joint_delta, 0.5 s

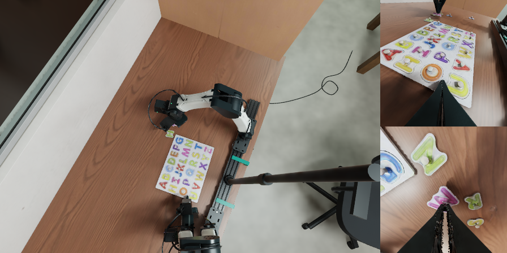R joints 12 116 76 -48 1 -54, 366 -186 38, 6 0 -100, 91 -41 5, 8. L joints 26 94 9 -12 62 89, 155 165 19, 34 -81 -47, -89 -44 13, 0. Camera 166 119 1115, 11 -27 -96, -92 -39 0

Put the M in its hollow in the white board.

R561414476482507352492 L502503501499429497500
